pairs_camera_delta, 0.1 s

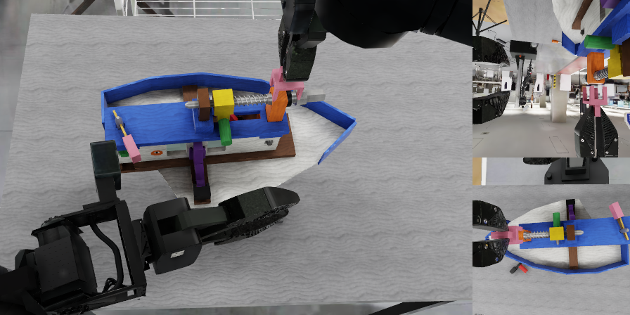R 64 -106 611, -7 40 91, -12 -91 40, 10. L 58 57 593, 92 -21 33, 21 -46 -86, 36. Camera 867, 8 -40 -91

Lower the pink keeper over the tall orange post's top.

R: position x=-1 y=+0 z=+0 rotation rx=+0.5 ry=-0.4 rz=-0.6 grip=-10 | L: position x=+0 y=+0 z=+0 rotation rx=+0.0 ry=+0.1 rz=+0.0 grip=+1
